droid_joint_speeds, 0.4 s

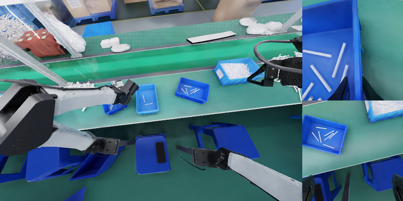R joints -13 78 99 -84 -5 -12, 274 -359 311, 46 -1 -89, -1 -100 1, 98. L joints -29 99 46 -25 -42 -53, 317 261 32, 47 50 -73, 54 -81 -22, 15. Camera 57 -7 562, 41 9 -91, 10 -99 -5

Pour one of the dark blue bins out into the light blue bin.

[0.00, 0.00, 0.00, 0.00, 0.00, 0.00, 0.00, 0.00, -0.07, 0.05, -0.17, -0.03, 0.00, 1.00]
